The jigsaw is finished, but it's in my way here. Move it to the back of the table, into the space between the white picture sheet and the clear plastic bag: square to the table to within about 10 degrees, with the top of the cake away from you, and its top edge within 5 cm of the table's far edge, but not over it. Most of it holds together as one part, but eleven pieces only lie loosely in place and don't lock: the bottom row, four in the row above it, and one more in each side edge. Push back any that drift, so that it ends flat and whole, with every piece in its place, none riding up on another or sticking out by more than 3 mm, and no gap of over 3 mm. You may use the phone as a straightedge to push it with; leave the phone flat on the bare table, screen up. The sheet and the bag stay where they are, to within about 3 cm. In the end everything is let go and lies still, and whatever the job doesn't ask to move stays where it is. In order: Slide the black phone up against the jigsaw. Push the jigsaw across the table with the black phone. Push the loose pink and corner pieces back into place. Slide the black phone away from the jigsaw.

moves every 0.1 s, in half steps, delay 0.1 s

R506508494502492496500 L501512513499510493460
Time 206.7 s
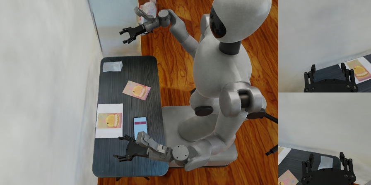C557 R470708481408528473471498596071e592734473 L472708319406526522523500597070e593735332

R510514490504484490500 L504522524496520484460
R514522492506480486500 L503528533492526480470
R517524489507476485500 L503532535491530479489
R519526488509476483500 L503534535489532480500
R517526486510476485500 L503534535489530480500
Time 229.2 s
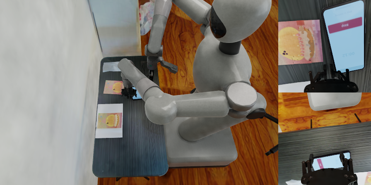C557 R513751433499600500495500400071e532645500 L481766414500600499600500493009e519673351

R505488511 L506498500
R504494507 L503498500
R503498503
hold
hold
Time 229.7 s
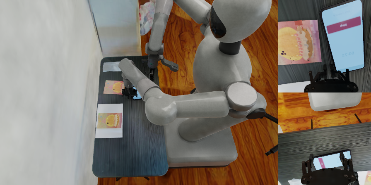C557 R514749434499600500495500400071e534645502 L482766414500600499600500493009e519673350

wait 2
L493490498503500500540
L487482498506500500540
L480464500511500500540
L477450497517500500529
L473434489523500501518
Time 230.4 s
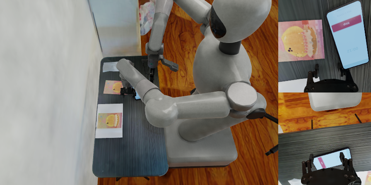C557 R514749435499600500495500400071e534644502 L479761414500600505600500493057e519671346

L475424485526500498507
L478430482526500498500
L482442481524500499500
L492470488514500500500
L496490496
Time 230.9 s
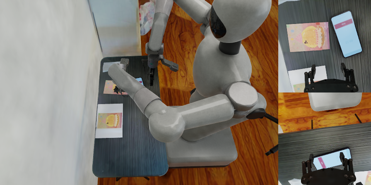C557 R514749435499600500495500400071e534644502 L474746410502597526600500493069e521667332

hold
hold
hold
hold
hold
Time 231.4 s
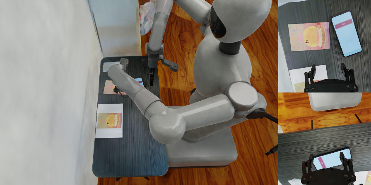C557 R514749435499600500495500400071e534644502 L474745410502596527600500493069e521667331

hold
hold
hold
hold
hold
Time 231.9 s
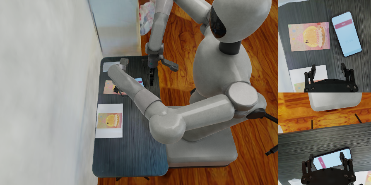C557 R514749435499600500495500400071e534644502 L474745410502596527600500493069e521667331

hold
hold
hold
hold
hold
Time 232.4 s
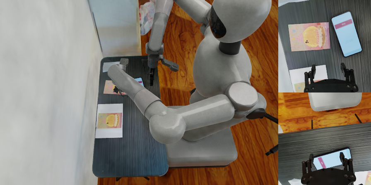C557 R514749435499600500495500400071e534644502 L474745410502596527600500493069e521667331

done
